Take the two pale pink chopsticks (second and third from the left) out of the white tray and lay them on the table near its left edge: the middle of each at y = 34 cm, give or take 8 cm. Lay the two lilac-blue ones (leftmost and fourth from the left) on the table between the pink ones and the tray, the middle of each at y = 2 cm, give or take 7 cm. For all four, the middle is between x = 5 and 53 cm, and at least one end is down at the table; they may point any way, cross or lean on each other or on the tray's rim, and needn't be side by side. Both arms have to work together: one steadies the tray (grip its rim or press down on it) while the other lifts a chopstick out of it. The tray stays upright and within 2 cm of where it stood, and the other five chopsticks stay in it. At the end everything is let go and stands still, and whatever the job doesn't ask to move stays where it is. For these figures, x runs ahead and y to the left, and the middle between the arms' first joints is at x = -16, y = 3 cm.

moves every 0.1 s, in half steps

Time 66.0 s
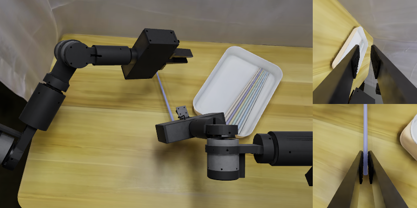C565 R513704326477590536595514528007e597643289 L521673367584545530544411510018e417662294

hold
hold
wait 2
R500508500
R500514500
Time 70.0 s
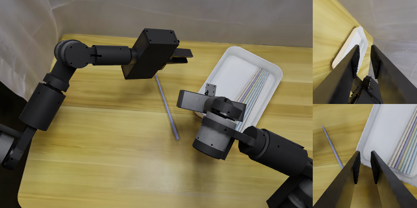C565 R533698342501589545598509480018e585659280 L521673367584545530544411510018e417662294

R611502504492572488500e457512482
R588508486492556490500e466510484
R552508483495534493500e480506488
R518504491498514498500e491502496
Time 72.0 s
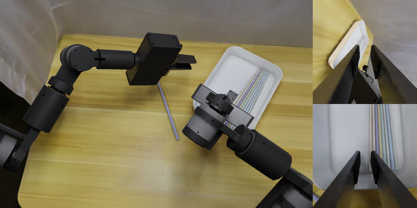C565 R550706340525590535580501440018e578664274 L525678363587544523540411520018e418663293

L541558455459502482500e521512488
L540562459455498479500e521512486
L535562466455494481500e521514484
L525558476456490484500e521514484
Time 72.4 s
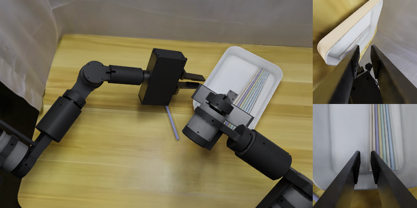C565 R550706340525590535580501440018e578664274 L532690355592538513528416546018e422665291

L517552485462488485500e519514483
L509546494468486488500e517512485
L504536499475488491500e512508490
L502522500487494495500e507504495
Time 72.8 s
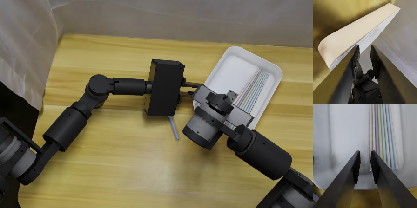C565 R550706340525590535580501440018e578664274 L534699354594533513516428567018e425667288

L500508502e504500499
hold
hold
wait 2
R502508502
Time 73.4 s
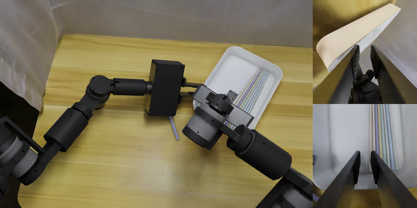C565 R550706340525590535580501440018e578664274 L535700354594532513515429569018e426667288

R505516505
R504520503
R502520500e522492512
R502514500e525488519
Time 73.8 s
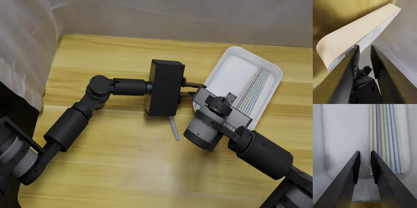C565 R551711341525590535580501440018e581664275 L535700354594532513515429569018e426667288

R504508503
R500504500
R500502500
R495502503e509484516
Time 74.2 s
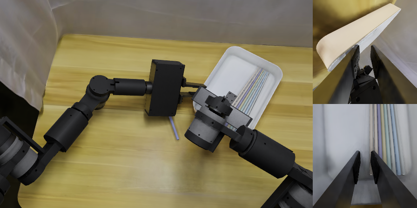C565 R551711341525590535580501440018e582664276 L535700354594532513515429569018e426667288

R491500506e507478520
R486498510
R482500509
R489500506
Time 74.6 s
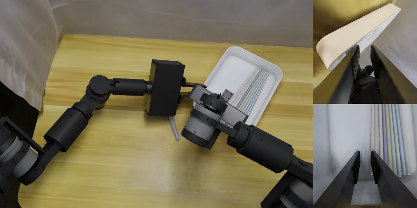C565 R548711343525590535580501440018e582660279 L535700354594532513515429569018e426667288

R491500506e498482512
R486502508e497478514
R489500506
R495492503
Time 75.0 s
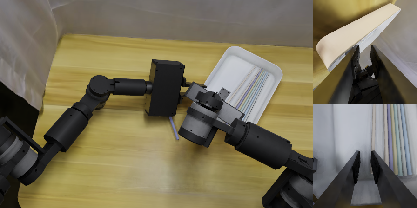C565 R546711344525590535580501440018e581657280 L535700354594532513515429569018e426667288

R496486501
R502482498
R511482494
R514484490e523494508
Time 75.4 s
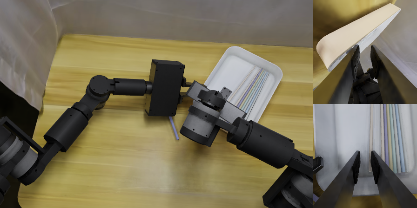C565 R547708343525590535580501440018e582657281 L535700354594532513515429569018e426667288

R518486489e525494509
R513492494
R504498499
hold
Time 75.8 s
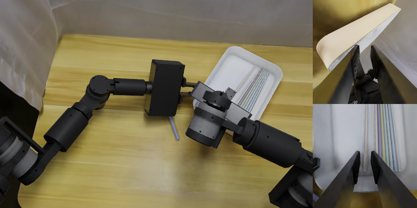C565 R549706342525590535580501440018e585656282 L535700354594532513515429569018e426667288

hold
R500506500
R500512498500504500500
R500516498
R500518500500504500500
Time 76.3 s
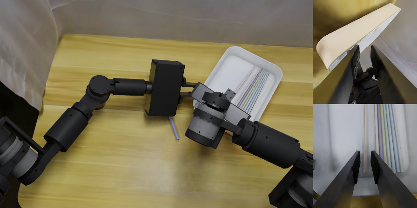C565 R550708342526590534579501438018e585657281 L535700354594532513515429569018e426667288

R500516500
R500514500
R500514500
R500512500
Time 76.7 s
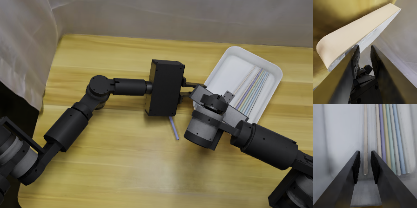C565 R549711342526590534578501438018e585658281 L535700354594532513515429569018e426667288

R500508500e505492505
R500506500e505492507
R502502500498500498488
R500500500500500498488
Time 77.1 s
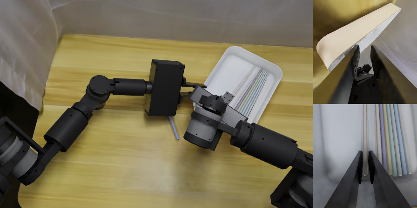C565 R549712342527590534578500438008e585657281 L535700354594532513515429569018e426667288

hold
hold
R500494500
R500486500
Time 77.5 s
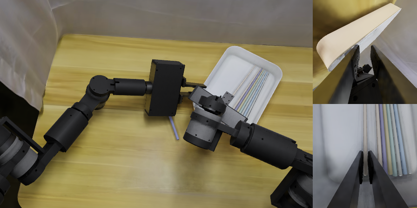C565 R549712342527590534578500438007e585657282 L535700354594532513515429569018e426667288

R500480500
R500478500
R500478500
R500478500
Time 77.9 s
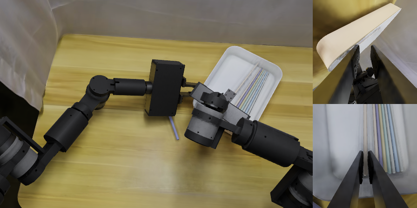C565 R550708342527590534578500437007e585655283 L535700354594532513515429569018e426667288

R500476500
R500476500
R502476500
R500478500
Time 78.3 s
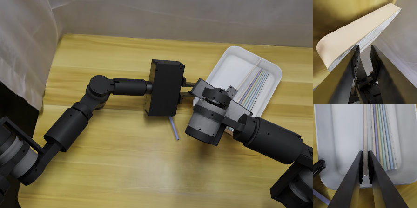C565 R550703342527590534578500437007e585653284 L535700354594532513515429569018e426667288

R500478500
R500476500
R500476500
R500478500
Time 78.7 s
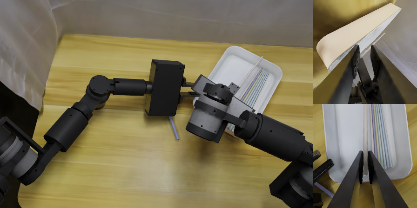C565 R550698342527590534578500437007e584651285 L535700354594532513515429569018e426667288

R500488500
hold
hold
hold
L500496498502500500500e498500500
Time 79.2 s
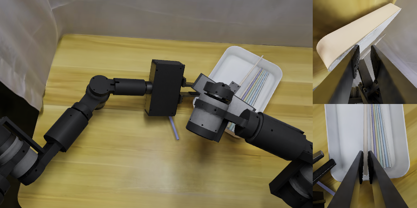C565 R550697342527590534578500437007e584651285 L535700354594532513515429569018e426667288

L500484498510504502500e495498503
L498470500519510506500e492492509
L495456503528512511500e487488514
L488446510536512515500e483488515
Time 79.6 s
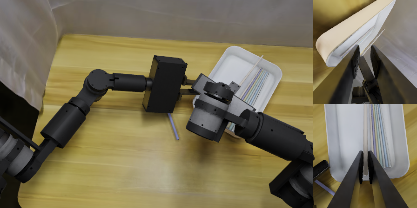C565 R550697342527590534578500437007e584651285 L534694354592536512524420555018e424666289

L478440520542512516500e481486517
L469436533545508519500e478484518
L462436542545504519500e477484516
L457438547543500518500e479486514
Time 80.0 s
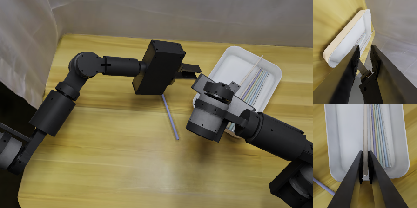C565 R550697342527590534578500437007e584651285 L527681361588543520538411526018e420663292

L459444545538498517500e482488511
L464454538528496513500e486490510
L477470524517498507500e491494504
L492488509506500501500e496498501
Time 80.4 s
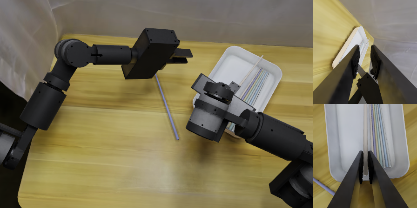C565 R550697342527590534578500437007e584651285 L521674367584546530545411511018e417661294

L500496500
hold
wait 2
R493500503500498502500e500498500
R476502508501492504500e498496502
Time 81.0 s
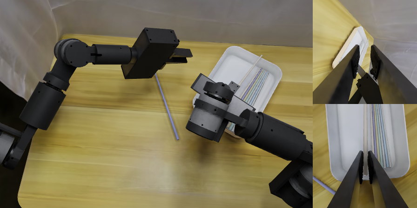C565 R548697342525590535579501439007e584650285 L521674367584546529545411511018e417661294

R453504512507486507500e496496501
R430506514510482512500e494494501
R408506513509476516500e491492502
R388506510511470518500e489490502
